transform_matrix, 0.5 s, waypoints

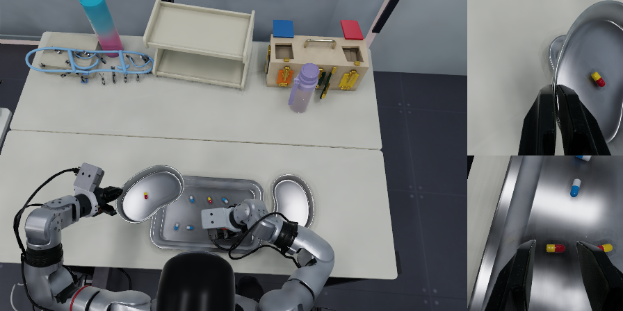R 216 2 29, -11 60 -79, 99 17 -1, 35. L 281 232 151, 55 -45 -71, -36 -89 29, 4. Camera 16 -42 982, 40 -1 -91, 2 -100 2
right matrix: -0.125 0.986 -0.108 0.216 0.783 0.165 0.600 0.002 0.609 -0.010 -0.793 0.029; gripper: 0.035
left matrix: 0.759 -0.355 0.546 0.281 -0.091 -0.888 -0.451 0.232 0.645 0.293 -0.706 0.151; gripper: 0.004

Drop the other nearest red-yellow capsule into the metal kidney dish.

right matrix: -0.126 0.986 -0.105 0.218 0.782 0.164 0.601 0.002 0.610 -0.006 -0.793 0.012; gripper: 0.030
left matrix: 0.759 -0.355 0.547 0.281 -0.091 -0.888 -0.450 0.232 0.645 0.292 -0.706 0.151; gripper: 0.000
